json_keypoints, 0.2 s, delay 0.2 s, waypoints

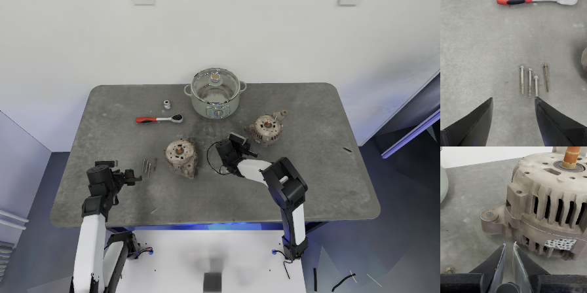R 459 -144 75, 82 -44 -36, -47 -88 0, 7. L 259 334 157, 74 4 -68, 5 -100 0, 39. Camera -107 -16 979, 50 -1 -86, 0 -100 1
{"right": {"points": [359.9, -91.3, 118.4, 465.1, -132.0, 75.3, 452.5, -155.7, 75.3]}, "left": {"points": [171.2, 328.7, 238.3, 261.0, 304.2, 157.0, 258.0, 362.9, 157.3]}}

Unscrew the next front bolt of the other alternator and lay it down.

{"right": {"points": [314.1, -146.4, 182.7, 420.7, -182.9, 137.7, 404.0, -214.6, 138.1]}, "left": {"points": [171.7, 328.9, 238.8, 261.0, 303.7, 157.0, 258.0, 363.4, 157.2]}}
